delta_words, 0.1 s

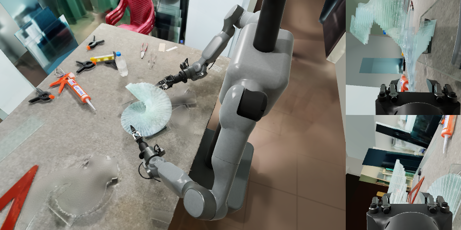R -97 914 779, -86 -2 -51, -16 96 22, 58. L -219 1011 558, -51 16 84, 18 98 -8, 58. Camera 1097, 0 84 54, 100 0 0

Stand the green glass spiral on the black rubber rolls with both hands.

R right 4 down 1 away 4 tipaway 0 open 1 L right 2 down 1 near 6 tipaway 0 open 1
